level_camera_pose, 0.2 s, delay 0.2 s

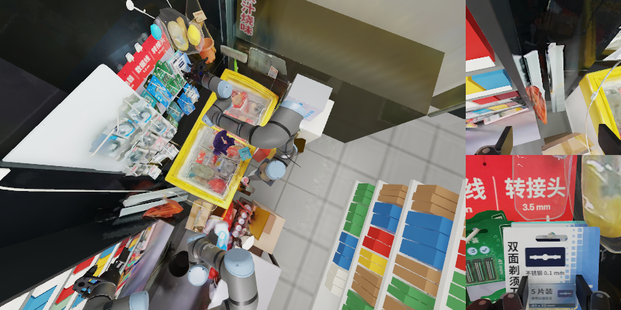R -272 783 642, -77 23 60, 61 0 79, 52. L -531 785 -346, -35 89 31, 63 -3 78, 87. Camera 1378, 0 99 17, 100 0 0
R432696411423523560561500579052 L367696164465589531563497578087

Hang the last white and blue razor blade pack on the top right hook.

R431696411423523560561500579012
